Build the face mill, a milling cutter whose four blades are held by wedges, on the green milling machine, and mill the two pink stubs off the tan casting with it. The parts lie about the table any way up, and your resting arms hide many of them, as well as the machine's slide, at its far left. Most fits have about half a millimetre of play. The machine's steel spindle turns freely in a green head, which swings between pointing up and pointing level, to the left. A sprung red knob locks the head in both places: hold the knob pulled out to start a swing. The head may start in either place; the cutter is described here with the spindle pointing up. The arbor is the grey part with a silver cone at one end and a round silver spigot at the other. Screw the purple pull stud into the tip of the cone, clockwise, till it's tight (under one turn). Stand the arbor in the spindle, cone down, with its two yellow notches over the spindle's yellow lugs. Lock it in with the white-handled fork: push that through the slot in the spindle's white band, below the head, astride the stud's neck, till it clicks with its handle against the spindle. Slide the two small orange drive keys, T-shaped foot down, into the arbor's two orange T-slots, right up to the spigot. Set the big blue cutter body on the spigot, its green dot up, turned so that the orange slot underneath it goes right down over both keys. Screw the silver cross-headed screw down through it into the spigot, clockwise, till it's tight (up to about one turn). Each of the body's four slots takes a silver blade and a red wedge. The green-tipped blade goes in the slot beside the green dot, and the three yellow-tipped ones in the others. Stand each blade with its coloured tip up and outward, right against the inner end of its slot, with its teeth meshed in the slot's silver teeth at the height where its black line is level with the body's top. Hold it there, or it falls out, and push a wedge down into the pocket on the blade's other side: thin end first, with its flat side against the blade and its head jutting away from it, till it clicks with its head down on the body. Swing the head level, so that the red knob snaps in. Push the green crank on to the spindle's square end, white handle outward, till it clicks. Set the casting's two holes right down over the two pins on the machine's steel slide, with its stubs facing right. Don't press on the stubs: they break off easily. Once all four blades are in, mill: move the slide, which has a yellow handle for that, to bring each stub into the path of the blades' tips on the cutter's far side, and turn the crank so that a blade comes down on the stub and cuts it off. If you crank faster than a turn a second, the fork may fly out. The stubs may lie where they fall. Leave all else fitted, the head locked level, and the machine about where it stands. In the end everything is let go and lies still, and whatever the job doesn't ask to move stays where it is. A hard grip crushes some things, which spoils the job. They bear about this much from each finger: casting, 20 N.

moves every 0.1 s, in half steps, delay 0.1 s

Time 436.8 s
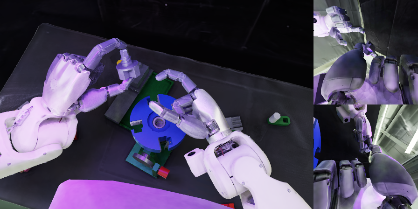C566 R502617308404482522485466407064e592633211 L485607319588514546482422559052e380598253

R502494500496508511500 L518482496501500487490
R502494500496506511500 L516482497501498487490
R502496498496504509500 L514484497499498488490
R502496500496506509500 L513486495500500490490
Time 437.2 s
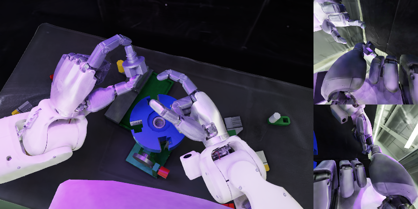C566 R503616307407475526484463409064e590635210 L488603318588506546474423559052e382604254

R502498500497504507500 L509490496501500494490
R502492498494510518500 L504498499e506528488
R502486498488516529500 Le504530483
R502492498492510518500 L500504500
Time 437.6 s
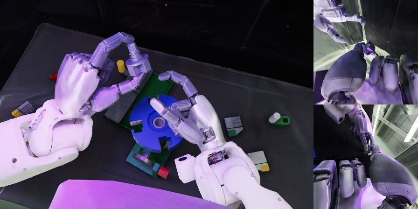C566 R503614307412466534483457411064e588638208 L490601317589502547471424558052e384608253

R502494500495508515500
R502490500493512522500
R500490498492510520500 Le504528483
R498492500494506512500 Le505534478
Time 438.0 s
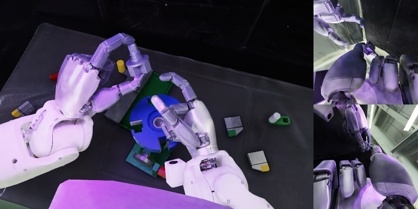C566 R503613307420457541483451415064e584642206 L490601317589502546471424558052e384610252

R497494503497504507500 L502506498
R497494505497504505500 L500500500
R497496505
R497496503499502504500 Le507532478
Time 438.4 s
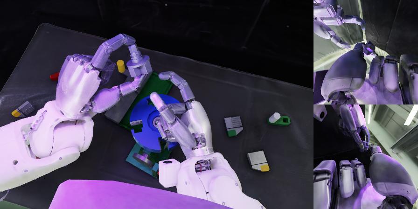C566 R502611307424453546483447417064e581644206 L490601317589502546471424559052e384613250

R497496503 Le509536475
R497496503497502505500
R497496503
R497496503499502504500 L497498503
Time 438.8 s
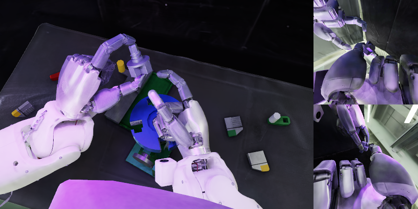C566 R501610308426452547483446418064e579645207 L490601317589502546471424559052e385617247

R497496503499502504500 Le511532477
R497496503497502505500 Le513536475
R497496505 L500504498
R497496503499502504500
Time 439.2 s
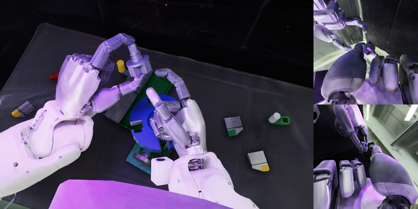C566 R500609308428450548484445418064e577646208 L490601317589502546471424559052e386620245

R498498502
Le510526481
Le511524483
hold
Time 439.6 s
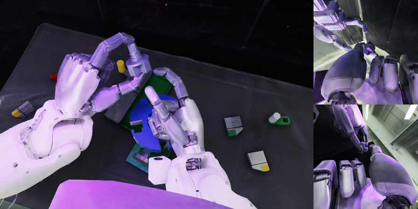C566 R500608308429449549484444419064e576646208 L490601317589502547471424559052e387622244

hold
hold
hold
hold
